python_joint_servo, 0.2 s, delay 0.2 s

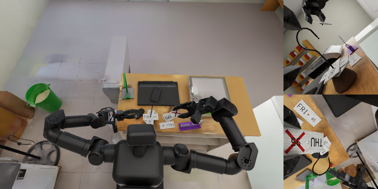R joints 114 -78 -129 -120 -35 -39 73, 296 -245 257, 10 62 -78, 51 64 57, 55. L joints 41 111 12 -140 -65 12 27, 314 24 175, 22 -97 -10, 66 22 -72, 76. Camera -115 -23 1255, 48 2 -88, 4 -100 0
right.servo_j([1.990, -1.354, -2.247, -2.102, -0.603, -0.674, 1.282])
right.gripper.move(0.055)
left.servo_j([0.719, 1.940, 0.202, -2.452, -1.134, 0.216, 0.468])
left.gripper.move(0.076)

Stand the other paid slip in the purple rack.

right.servo_j([1.880, -1.308, -2.259, -2.144, -0.135, -1.027, 1.214])
right.gripper.move(0.044)
left.servo_j([0.805, 2.050, 0.268, -2.364, -0.556, -0.062, 0.573])
